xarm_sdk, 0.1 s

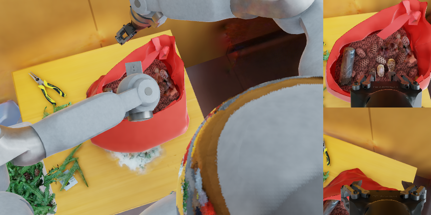R 658 -68 242, 30 9 -95, 30 -95 0, 97. L 461 -18 192, 33 -9 -94, -20 -98 3, 32. Camera 10 80 1289, 35 -13 -93, -34 -94 0
right.set_servo_cartesian([658.4, -67.8, 241.5, -180.0, -18.1, 17.5])
right.set_gripper_position(809)
left.set_servo_cartesian([460.7, -18.3, 191.5, 178.4, -20.0, -11.1])
left.set_gripper_position(266)

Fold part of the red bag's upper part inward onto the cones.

right.set_servo_cartesian([658.5, -68.0, 241.5, -180.0, -18.1, 17.5])
right.set_gripper_position(818)
left.set_servo_cartesian([459.5, -18.5, 228.9, 178.1, -20.2, -11.3])
left.set_gripper_position(268)
